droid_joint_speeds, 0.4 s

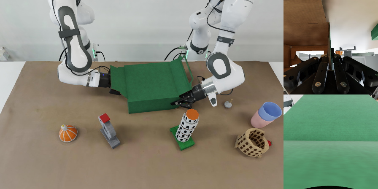R joints 2 7 12 -140 84 114 -143, 411 -73 87, -11 92 -37, 99 12 0, 87. L joints 24 13 -38 -131 -73 131 -49, 522 155 68, 9 -83 -55, 99 10 1, 4. Camera 1045 -31 878, -58 3 -81, 2 100 2

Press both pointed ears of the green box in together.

[-0.04, -0.06, -0.04, -0.03, -0.09, -0.02, 0.03, 0.01, 0.00, 0.00, 0.00, 0.00, 0.00, 0.00, 0.00, 1.00]
